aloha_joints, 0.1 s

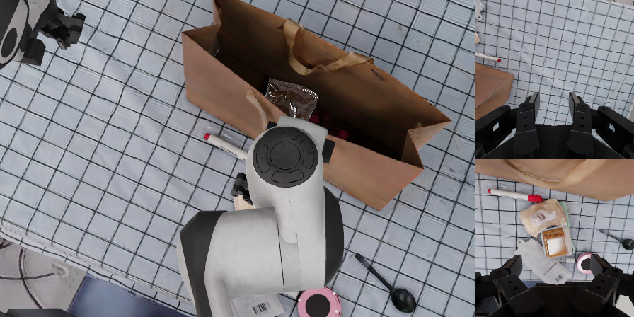R joints 20 -11 9 -140 -1 127 -21, 392 -38 228, -2 -6 -100, 10 -99 6, 85. L joints -4 -16 15 -127 5 112 131, 460 352 343, 0 0 -100, -21 98 0, 38. Camera 235 -37 1350, 17 8 -98, 41 -91 0
[-0.075, -0.276, 0.264, -2.223, 0.082, 1.955, 2.294, 0.44, 0.345, -0.197, 0.165, -2.449, -0.016, 2.209, -0.361, 1.00]

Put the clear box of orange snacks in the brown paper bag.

[-0.075, -0.276, 0.264, -2.223, 0.082, 1.955, 2.294, 0.45, 0.349, -0.196, 0.172, -2.572, -0.050, 2.356, -0.386, 1.00]
